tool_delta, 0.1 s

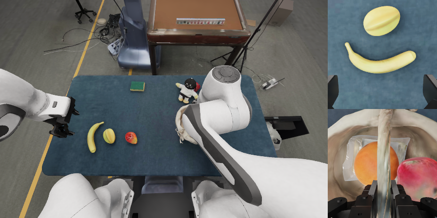R 170 603 230, 4 100 2, 63 -1 -78, 11. L -402 554 179, 1 100 0, 3 0 -100, 83. Camera 848, -1 91 41, 100 1 0

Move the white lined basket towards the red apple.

R459426499500494500489 L500500500500500500501
